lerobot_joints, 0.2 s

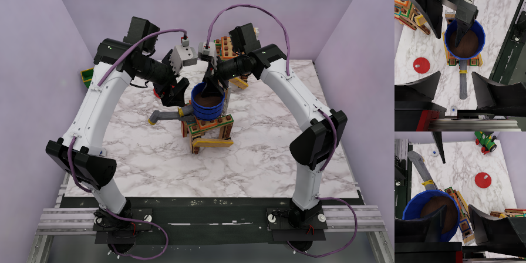R joints 28 116 121 -53 -45 -39, 390 19 258, 8 84 -53, 100 -9 0, 58. L joints -22 101 119 -75 33 40, 334 101 302, 23 -68 -70, -95 -32 1, 82. Camera -107 49 848, 48 -1 -88, -1 -100 0
{"right_j1.pos": 27.8, "right_j2.pos": 115.5, "right_j3.pos": 121.2, "right_j4.pos": -53.1, "right_j5.pos": -45.2, "right_j6.pos": -38.9, "right_grip.pos": 67, "left_j1.pos": -21.7, "left_j2.pos": 100.7, "left_j3.pos": 119.2, "left_j4.pos": -75.3, "left_j5.pos": 33.1, "left_j6.pos": 39.9, "left_grip.pos": 94}

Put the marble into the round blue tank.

{"right_j1.pos": 27.6, "right_j2.pos": 115.2, "right_j3.pos": 121.6, "right_j4.pos": -52.9, "right_j5.pos": -45.8, "right_j6.pos": -38.6, "right_grip.pos": 68, "left_j1.pos": -21.7, "left_j2.pos": 100.7, "left_j3.pos": 119.2, "left_j4.pos": -75.3, "left_j5.pos": 33.1, "left_j6.pos": 39.9, "left_grip.pos": 94}
